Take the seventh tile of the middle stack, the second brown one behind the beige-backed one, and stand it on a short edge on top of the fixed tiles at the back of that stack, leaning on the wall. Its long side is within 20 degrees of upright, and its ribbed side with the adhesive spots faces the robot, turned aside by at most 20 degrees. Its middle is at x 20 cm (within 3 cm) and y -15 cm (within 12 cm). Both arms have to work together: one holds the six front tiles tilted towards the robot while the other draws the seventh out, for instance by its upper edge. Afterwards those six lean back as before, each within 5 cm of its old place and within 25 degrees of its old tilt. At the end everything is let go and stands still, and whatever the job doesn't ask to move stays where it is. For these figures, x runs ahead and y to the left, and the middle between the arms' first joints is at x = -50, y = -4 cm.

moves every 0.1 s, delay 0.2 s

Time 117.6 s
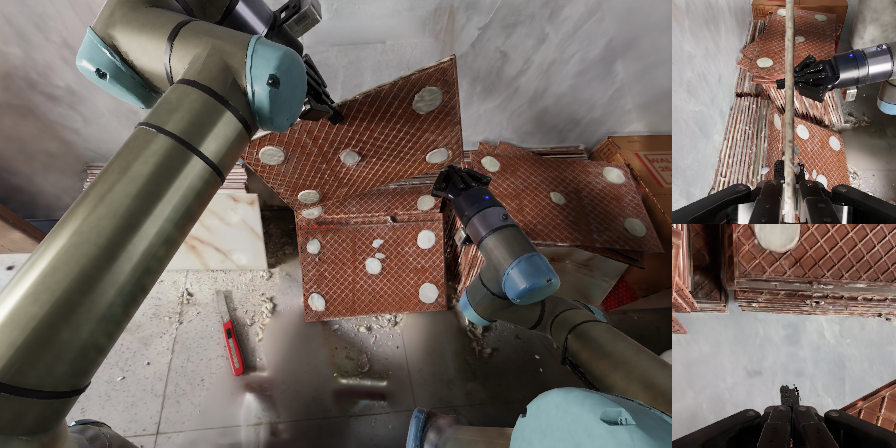C558 R563624369479519596402499479000 L503588357563577509510503401009

R507483501 L501498499500500493492
R507483501 L501498499500500494492
R506484501 L501498499501500494492
R505483501501499499500 L500498500501500494492
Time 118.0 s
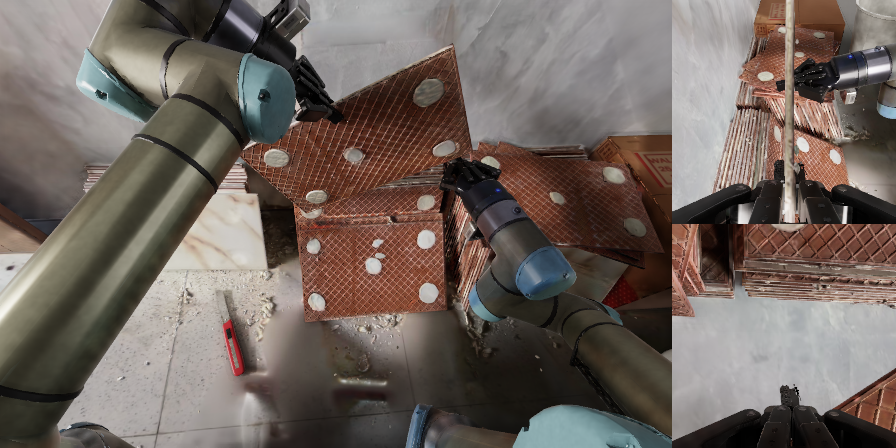C558 R566619369479518596402499478000 L504587357570571509511502401009

R505482502 L500498500501500494492
R505481502502499500500 L501498500500500494492
R505482502 L501498500500500494492
R505482502 L501498500500500494492
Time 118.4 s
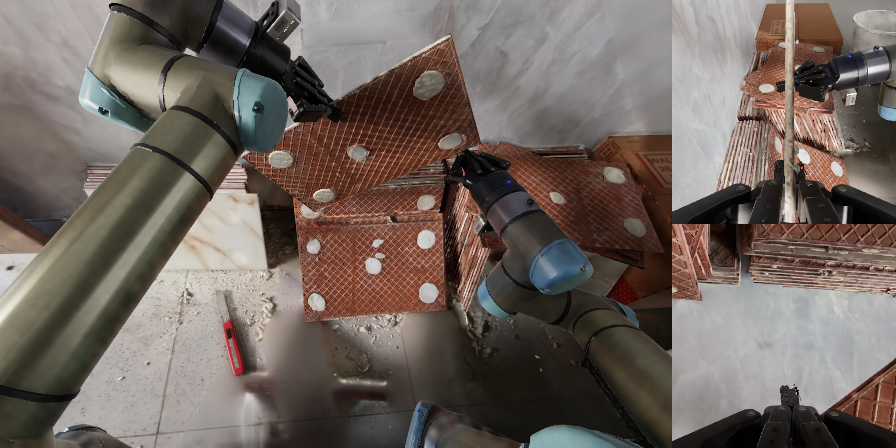C558 R568613370478517596403500478000 L504587357575566510511503401009

R505481502 L501498500501500494492
R505481502 L501499500500500494492
R503486501 L501499500500500496492
R502486502 L501499500500500496492
